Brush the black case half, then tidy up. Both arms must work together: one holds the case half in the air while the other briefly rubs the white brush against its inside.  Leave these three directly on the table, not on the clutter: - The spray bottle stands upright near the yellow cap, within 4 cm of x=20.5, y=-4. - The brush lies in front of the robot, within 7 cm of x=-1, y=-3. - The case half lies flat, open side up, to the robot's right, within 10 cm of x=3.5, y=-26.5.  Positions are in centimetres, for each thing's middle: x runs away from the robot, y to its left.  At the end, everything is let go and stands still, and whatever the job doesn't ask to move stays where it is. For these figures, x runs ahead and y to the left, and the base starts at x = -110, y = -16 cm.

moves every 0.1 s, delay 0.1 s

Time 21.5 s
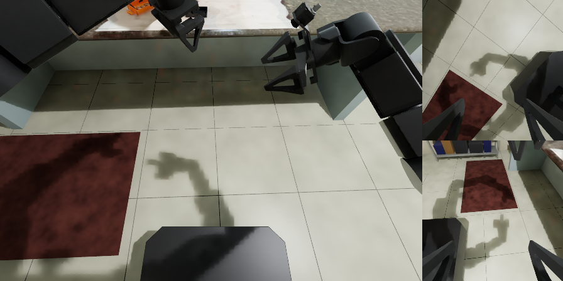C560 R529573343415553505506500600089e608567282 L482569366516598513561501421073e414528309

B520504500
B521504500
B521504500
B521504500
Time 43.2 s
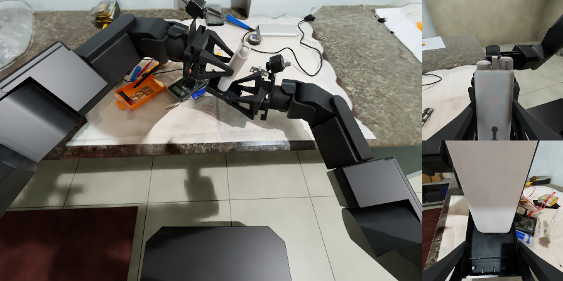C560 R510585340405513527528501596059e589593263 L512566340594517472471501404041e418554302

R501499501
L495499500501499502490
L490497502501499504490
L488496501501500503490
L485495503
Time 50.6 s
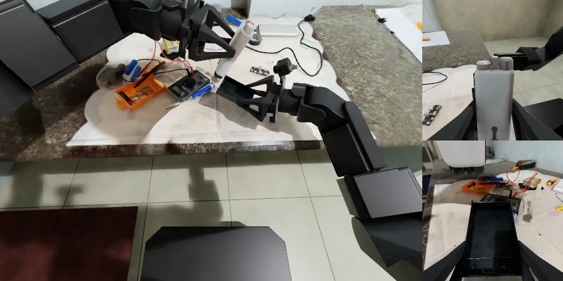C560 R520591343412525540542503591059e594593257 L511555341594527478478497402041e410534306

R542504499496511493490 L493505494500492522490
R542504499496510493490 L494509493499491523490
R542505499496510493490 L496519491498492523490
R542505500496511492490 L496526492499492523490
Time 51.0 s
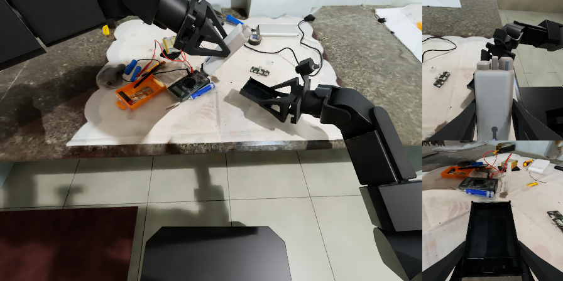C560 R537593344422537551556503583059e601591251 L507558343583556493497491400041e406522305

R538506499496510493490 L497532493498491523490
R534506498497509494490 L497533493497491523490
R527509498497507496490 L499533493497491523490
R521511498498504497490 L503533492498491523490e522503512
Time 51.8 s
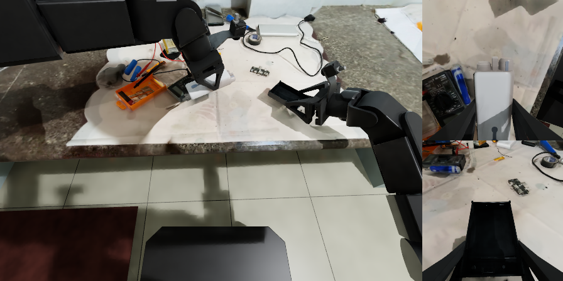C560 R556598346437549561570500572059e608588245 L500583344528596509537498407041e416518310

R512516497498503499490 L504538494498497511490
R510516497498502499490 L505537497499499505490
R506513497 L504532498
R505512497 L503527498
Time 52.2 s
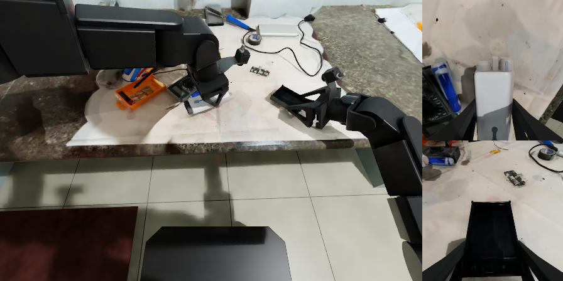C560 R559602346439550562571499570059e608588244 L500596342516598508541501409041e422522313

R504510496 L504518498
R503509496 L506513497
R503509496 L507509497
R502507496 L506507497
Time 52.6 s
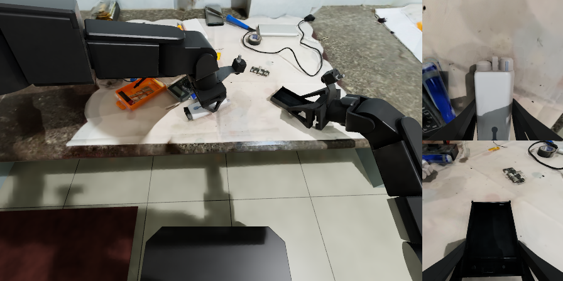C560 R560604346439550562571499570059e608588243 L499602343515598508542501409041e423526313

R502507496 L506506497
R502507496 L506505497e505508500
R502507496 L506505496
R502505497 L507504496
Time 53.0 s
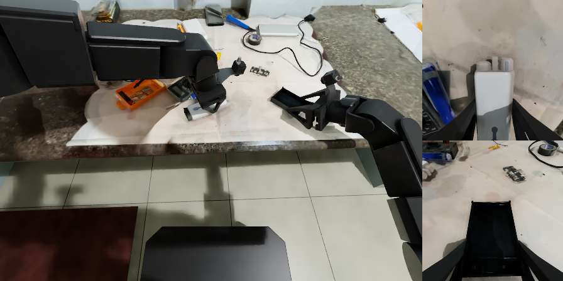C560 R560604346439550562571500570059e608588243 L499603343515599508541502409041e424527313

R501502499 L507501498
R501502499 L505501499
R501502499 L503500498
R501502499 L501500499
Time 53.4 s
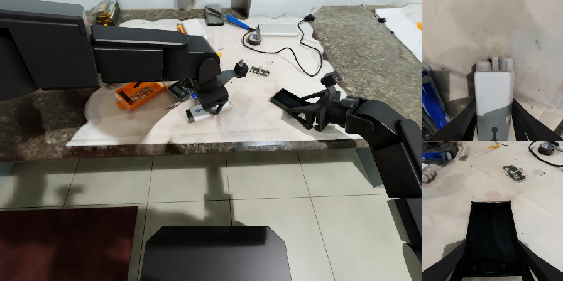C560 R560605346439550562571500570059e608588243 L500604342515599508541501409041e424528313

R501502499
R501502499
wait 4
R500501499499500500530 L500500500500500501528
R500501499499500500530 L500500499500500500528
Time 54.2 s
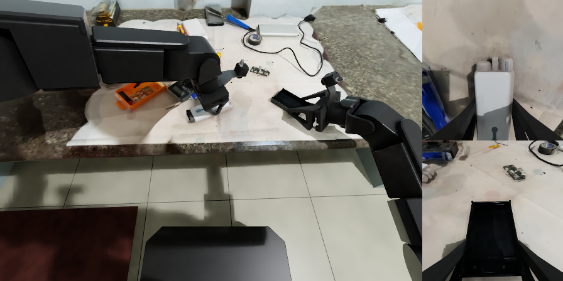C560 R560605346439550562571500570062e608588243 L501604342515599508541501409043e425528313

R500498501500500500523 L500499500500500500522
R500500500500500500506 L500500500 B500500500
hold
R500499499
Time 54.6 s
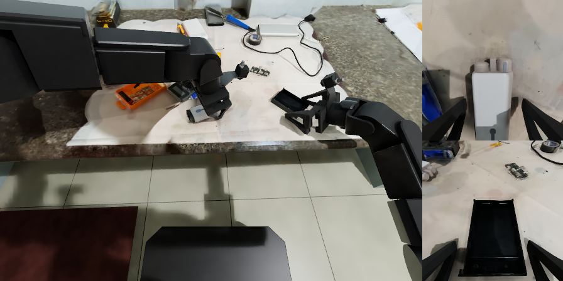C560 R560605345439550561571500571086e608588242 L501604341515599507541501409068e425529313

hold
R500495499 L500495500
R500491499 L500490500
R499482500 L499479500
R498472500 L497469500
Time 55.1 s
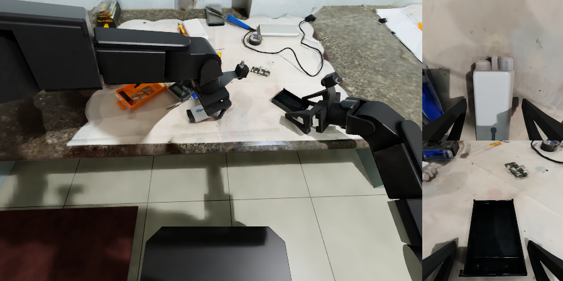C560 R560605345440552561571502570087e608588242 L500604341514599507541501409068e424528313

R490465505503500500496 L489458500502498496500
R482458510505501500500 L478457499503496494500
R465458516506501502491 L460464495504494493500
R450460521508502503494 L455468492504493492500
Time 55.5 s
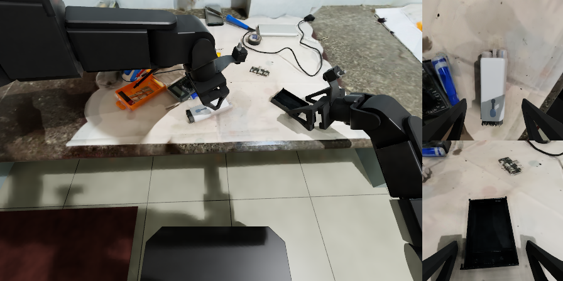C560 R561602346445557561576503565082e607589244 L497592341518598510544501410068e417523310

R439469521507502502490 L451469488504493492500
R437472519505501503494 L451468488505493491500
R440471520505502503490 L454469489505493491500e446495457
R443470522506503502494 L456471489505493492500e451497455
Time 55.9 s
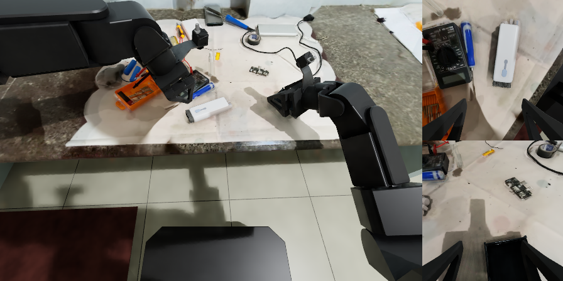C560 R545599353451557566581502558069e594595252 L479582338527594518553501415068e397519298

R443471520506502503491 L467479490503495493500
R445474519505502503494 L473486489502497496500
R451478518505503502492 L486490494501498497500
R453483517504502502500 L492493495
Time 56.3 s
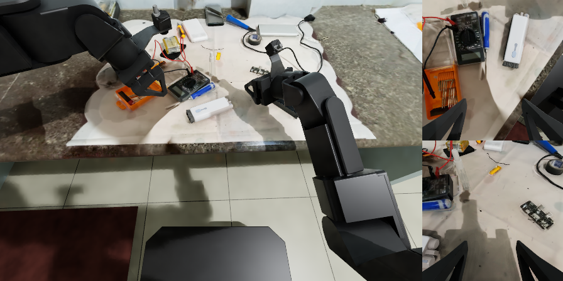C560 R528596360458556571586500551058e579598260 L467575335533591525559501419068e384518286

R454485517503502503494 L497496496
R456484519503502503500 L497496497
R459483517503502502494 L497496497
R463483515503501501500 L496497497
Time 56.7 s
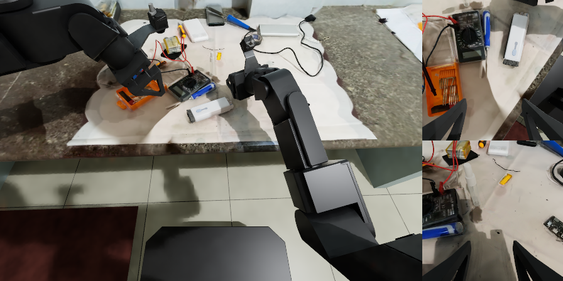C560 R515598366463557573589500545050e566599265 L467574335533591525559500419068e383518285

R470482511504500502500 L497497498
R477481509504500502500e495491516 L498498499
R485481506504499502500e501492513 L500498500
R489480505505497501500
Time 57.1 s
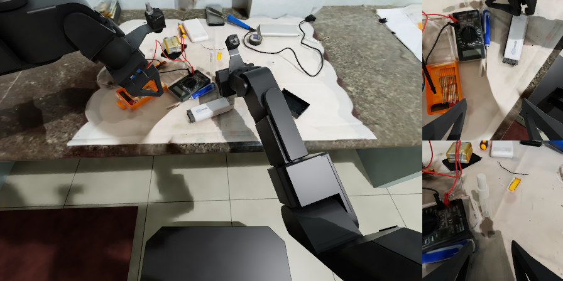C560 R507598368465557574591501542047e560598268 L466574334534591525559500419068e383518284

R499481505504499501500
R499482505504499501500
R499481505504499501500
R500482505504499501500
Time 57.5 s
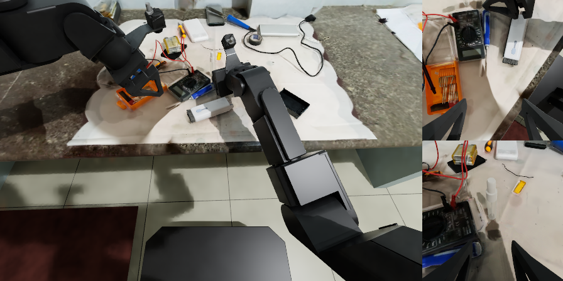C560 R505598369464557574590501543047e560597269 L466574334534591525559500419068e383518284

R499483504503499501500
R499488502
R498491501
R498494500
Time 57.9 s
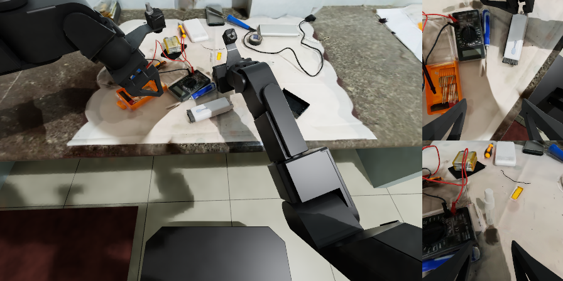C560 R506595370464555575590501543047e561597271 L466574334534591525559500419068e383518284

R499496500
R499497500
R499498500
hold
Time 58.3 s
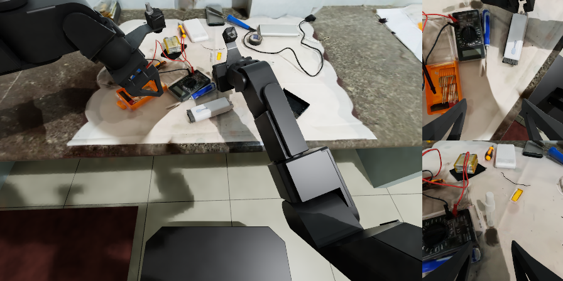C560 R505594370463554575590501543047e561596271 L466574334534591525559500419068e383518284

hold
R497500504
R495501508
R490504516
R487510520
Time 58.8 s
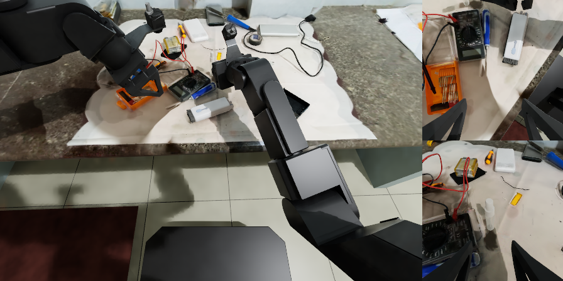C560 R505593372463553576590500543047e561595273 L466574334534591525559500419068e383518284

R482513521e494486521
R480512519e494485522
R485512515
R492511512
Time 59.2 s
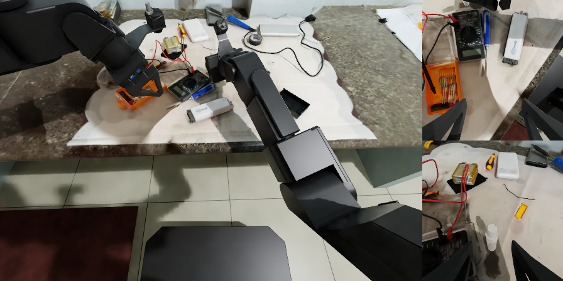C560 R500594380463553577590499544047e559591280 L466574334534591525559500419068e383518284

R491509507
R489506505
R491504502e499494506
R492504499e500496504
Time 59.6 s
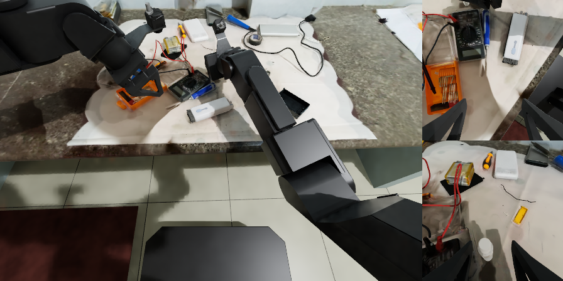C560 R499596383463553576590500543047e558589283 L466574334534591525559500419068e383518284

R495504499
R503504501
R503505501
R503505501
R502504501
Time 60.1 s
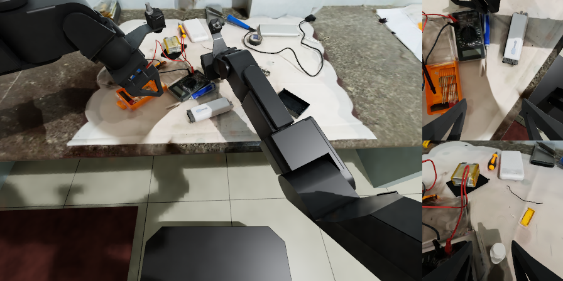C560 R497596383462554575590501545047e558588284 L466574334534591525559500419068e383518284

R502502501
hold
hold
hold
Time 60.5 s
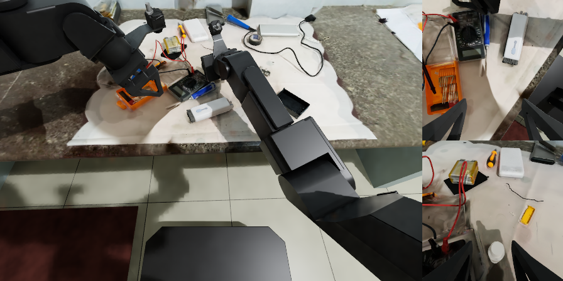C560 R497598383463554575590501544047e558588284 L466574334534591525559500419068e383518284

hold
R500499500500500500462
R500499500500500500462
R500498500500500500475
R500499500500500500495
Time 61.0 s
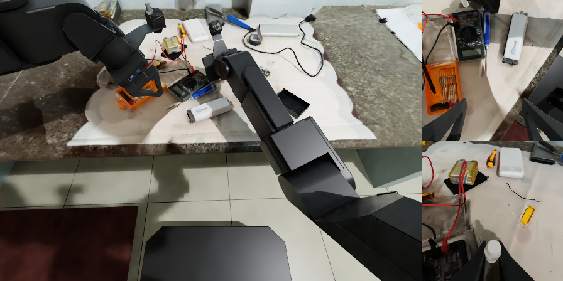C560 R497597383463554575590501544014e558588284 L466574334534591525559500419068e383518284

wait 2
R500499499500500500504
R500494499
R500490500
R502484505
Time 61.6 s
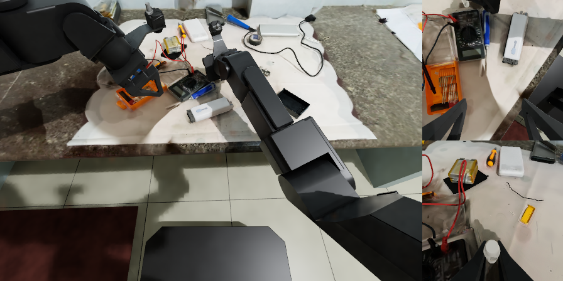C560 R497598383463555575590501544013e558588285 L466574334534591525559500419068e383518284

R503479511
R509480523
R515487532e511476524
R519502533e512476523
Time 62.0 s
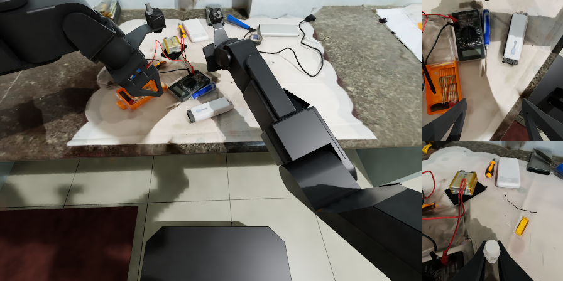C560 R498591388461553575589501545013e559584289 L466574334534591525559500419068e383518284

R519510528499501497500
R506517513
R501518505
R498514500
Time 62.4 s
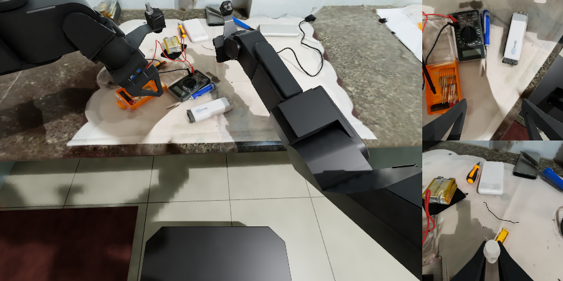C560 R504594398463553576590500543013e562578295 L466574334534591525559500419068e383518284

R497510499
R496505498
R495503498
R495502497
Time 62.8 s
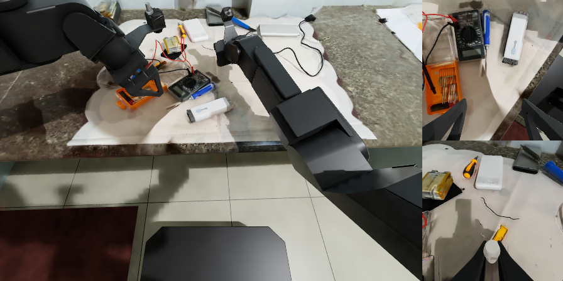C560 R505597399464554576590500543013e562578295 L466574334534591525559500419068e383518284

R495502498
R495501497e502497501
R495501497
hold
R501498501
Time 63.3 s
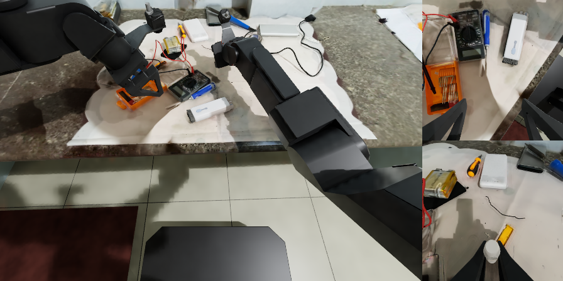C560 R503598398462554575590501544013e562577295 L466574334534591525559500419068e383518284

R501498501
R501498500
R502498500
R501498501
R501498501
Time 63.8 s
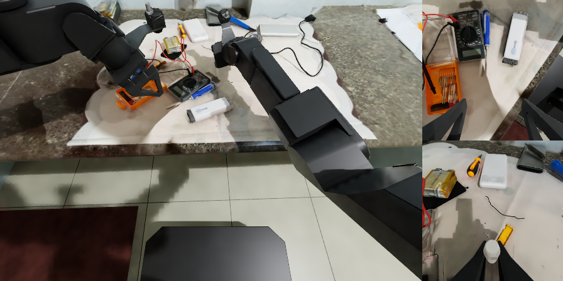C560 R503598398463554575590500544013e562577295 L466574334534591525559500419068e383518284

R500498500
R500498500
R499498500
hold
hold
R499498500
R499498500
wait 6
R500499500500500500514
R500499500500500500505
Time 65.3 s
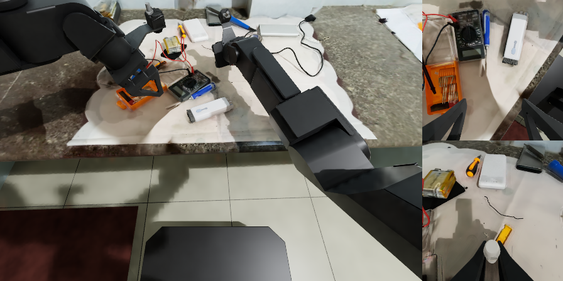C560 R504598398463554575590500544015e562577295 L466574334534591525559500419068e383518284

hold
hold
hold
hold
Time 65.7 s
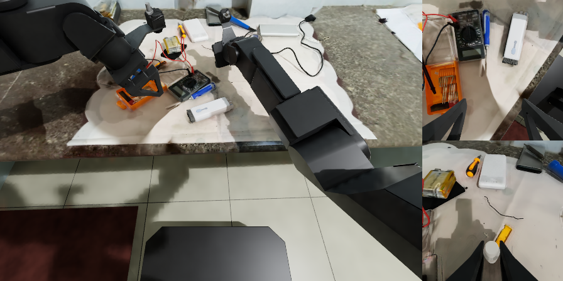C560 R504598398463554575590500544018e562577295 L466574334534591525559500419068e383518284

hold
R500499500500500500540
R500499500500500500540
R500499500500500500530
R500498500500500500510
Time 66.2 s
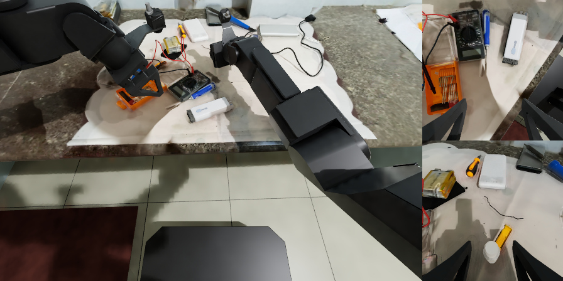C560 R504598398463554575590500544054e562577295 L466574334534591525559500419068e383518284

hold
hold
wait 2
R501498497
R502497495
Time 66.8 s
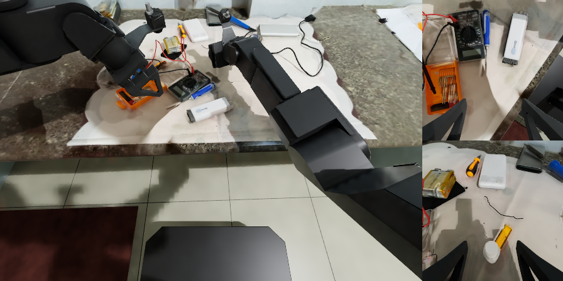C560 R504598398463554575590500544059e562577295 L466574334534591525559500419068e383518284

R505494489
R508493484
R512493476
R513490472
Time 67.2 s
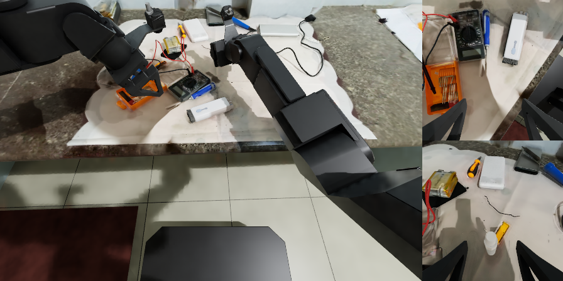C560 R506595394464555575590499544059e565579293 L466574334534591525559500419068e383518284

R514481469
R515476468
R517471466502500502500
R519470465502501502500
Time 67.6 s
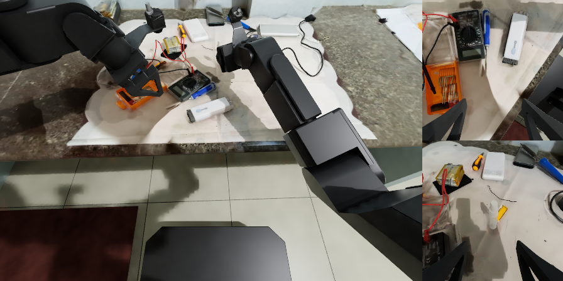C560 R511590383464556574590499545059e571585286 L466574334534591525559500419068e383518284

R517472468503501502500
R515475472503500502500
R511482480
R510488487
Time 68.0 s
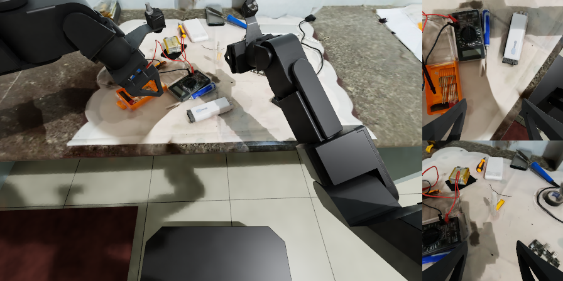C560 R516580372463555575589499545059e577588280 L466574334534591525559500419068e383518284

R506495493
R505499496
R505501497
R505502498
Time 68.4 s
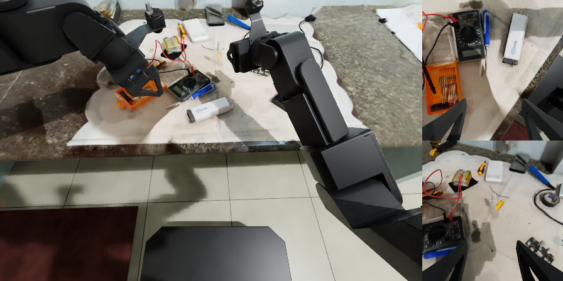C560 R517578370463553576589499545059e578588278 L466574334534591525559500419068e383518284

R503501499
hold
hold
hold
